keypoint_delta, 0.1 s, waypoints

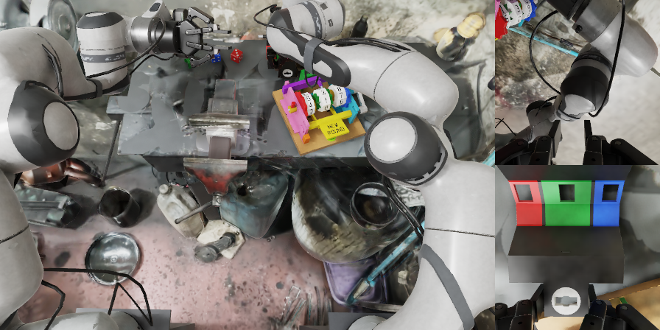R 129 881 686, 0 100 -3, 100 0 2, 49. L -48 632 586, 95 -19 -23, 1 -74 67, 30. Camera 922, 1 92 39, 100 -1 0

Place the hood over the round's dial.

R501451494540501501460500499 L500501500500501498501495504
